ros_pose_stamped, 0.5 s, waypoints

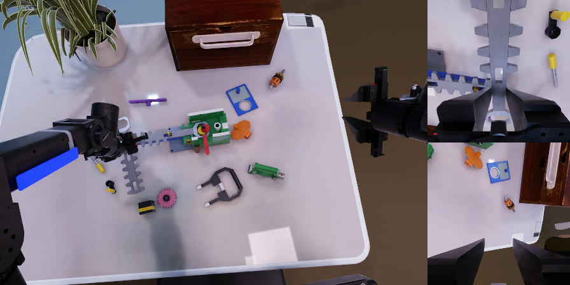R 382 -354 292, 58 15 -80, 81 2 58, 39. L 441 206 93, 24 5 -97, -17 99 1, 22. Camera 206 -40 759, 30 -3 -95, -16 -99 -2
right_pose: {position: {x: 0.3820, y: -0.3539, z: 0.2922}, orientation: {x: 0.648, y: 0.695, z: 0.264, w: 0.167}}
right_gripper: {position: 0.0386}
left_pose: {position: {x: 0.4412, y: 0.2061, z: 0.0929}, orientation: {x: -0.084, y: 0.989, z: 0.017, w: 0.121}}
left_gripper: {position: 0.0217}

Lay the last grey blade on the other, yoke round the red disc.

right_pose: {position: {x: 0.3820, y: -0.3539, z: 0.2922}, orientation: {x: 0.647, y: 0.695, z: 0.265, w: 0.168}}
right_gripper: {position: 0.0376}
left_pose: {position: {x: 0.4691, y: 0.1313, z: 0.1257}, orientation: {x: 0.342, y: 0.935, z: -0.029, w: 0.085}}
left_gripper: {position: 0.0104}
